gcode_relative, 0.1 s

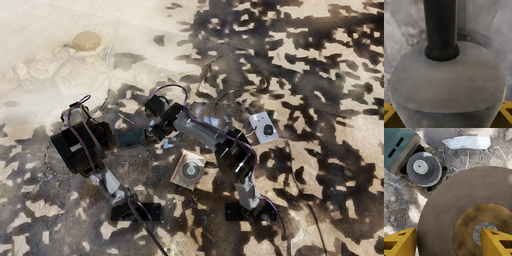R 317 125 119, 27 28 -92, 74 -68 1, 50. L 306 390 31, 3 -20 -98, 98 18 -1, 62. Camera -104 -17 926, 47 2 -88, 0 -100 -2

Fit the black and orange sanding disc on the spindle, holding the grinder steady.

T1 G91 G1 X0.6 Y-0.1 Z0.6 A0.0 B0.0 C0.0 S37.2
T2 G91 G1 X0.0 Y0.0 Z0.0 A0.0 B0.0 C0.0 S52.5
